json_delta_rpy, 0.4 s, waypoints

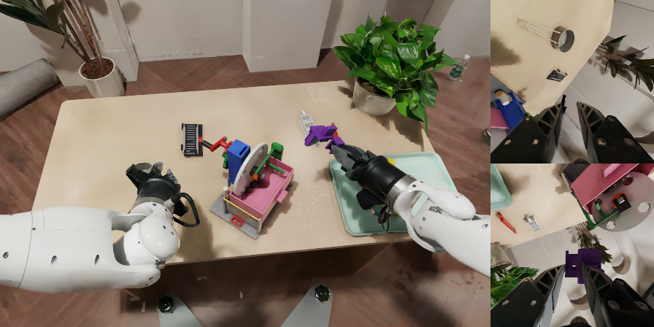R 500 -225 215, 83 50 -23, -36 81 45, 25. L 466 178 202, 89 5 -46, 33 63 70, 19. Camera 83 16 816, 53 -2 -85, -5 -100 0

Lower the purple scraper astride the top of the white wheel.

{"right": {"position": {"x": 2.4, "y": 120.8, "z": 49.2}, "rotation": {"roll": -16.8, "pitch": -9.7, "yaw": 21.4}, "grip": 0.00}, "left": {"position": {"x": -0.1, "y": -0.1, "z": -0.1}, "grip": 0.24}}
